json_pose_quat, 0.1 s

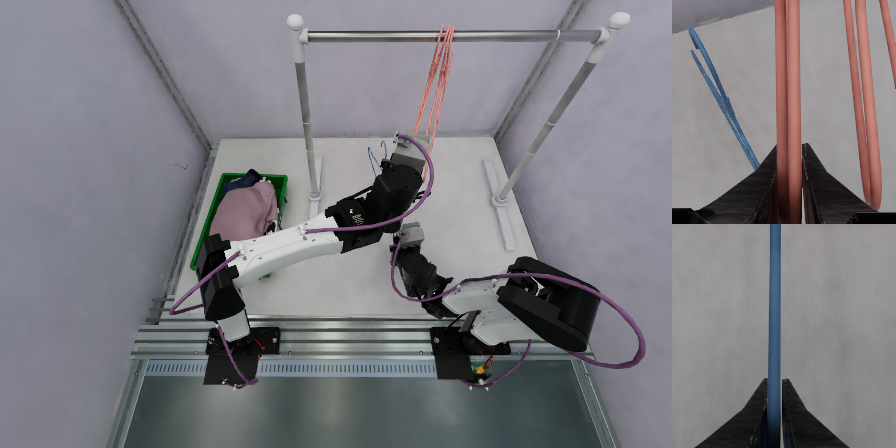R 272 -126 84, 97 16 -18, 17 -99 4, 4. L 320 -114 332, 93 -34 -13, -34 -94 -2, 7. Camera -117 20 847, 50 3 -87, 1 -100 -4
{"right": {"position": [0.272, -0.126, 0.084], "rotation": [0.038, -0.763, -0.078, -0.640], "gripper": 0.004}, "left": {"position": [0.320, -0.114, 0.332], "rotation": [0.108, 0.740, -0.138, 0.650], "gripper": 0.007}}

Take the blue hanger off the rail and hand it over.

{"right": {"position": [0.264, -0.111, 0.089], "rotation": [0.046, -0.758, -0.066, -0.647], "gripper": 0.000}, "left": {"position": [0.312, -0.142, 0.332], "rotation": [0.107, 0.741, -0.137, 0.649], "gripper": 0.000}}
